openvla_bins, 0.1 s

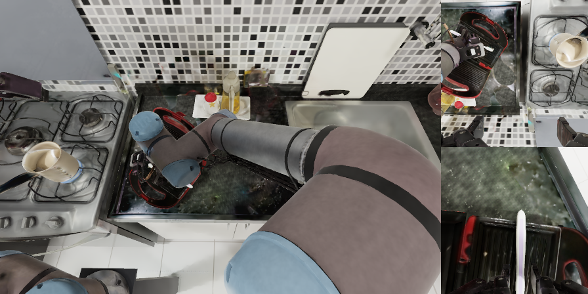R -170 100 794, 1 49 87, -47 77 -43, 28. L -383 -99 440, 3 1 100, -100 -3 3, 88. Camera 948, -1 -48 -87

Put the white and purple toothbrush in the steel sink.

128 128 129 128 128 128 83 128 128 128 128 128 128 255
